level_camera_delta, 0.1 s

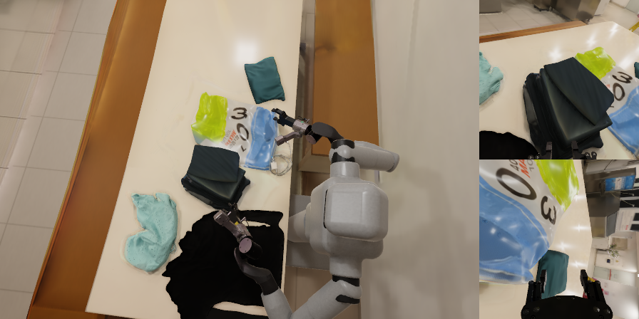R 192 1298 636, -68 42 60, -25 -90 35, 54. L -52 1259 141, -39 62 68, 71 -27 65, 32. Camera 1460, 0 96 29, 100 0 0

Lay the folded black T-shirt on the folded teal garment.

R482503471502490502501 L500500500500500500499
